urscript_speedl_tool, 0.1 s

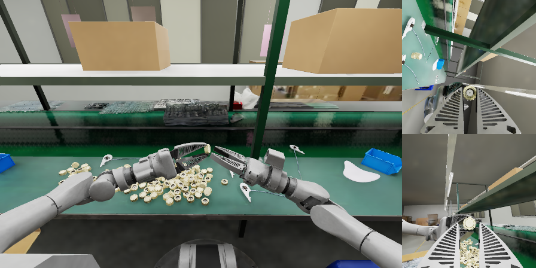R 54 322 479, -90 -29 32, 31 8 95, 43. L 10 316 489, 93 -19 31, -25 -95 17, 29. Base. Camera 576, 0 46 89, 100 0 0

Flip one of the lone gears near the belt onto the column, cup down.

speedl(in_tool([-0.001, 0.002, 0.044, 0.00, 0.00, 0.00]), a=5) # right
rq_move(162) # right
speedl(in_tool([0.000, 0.000, 0.000, 0.00, 0.00, 0.00]), a=5) # left
rq_move(255) # left
set_base([0.000, 0.000, 0.00])
